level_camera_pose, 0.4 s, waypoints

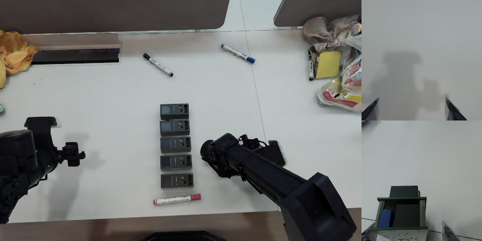R 272 700 152, 85 50 19, 22 0 -98, 58. L -312 614 171, -1 82 57, 100 -1 3, 60. Camera 756, 1 93 38, 100 -1 0
R568675288585550519522500402058 L422653293499582557600499503060

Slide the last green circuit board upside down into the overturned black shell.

R568675288585550519522500402018 L422653293499582557600499503061
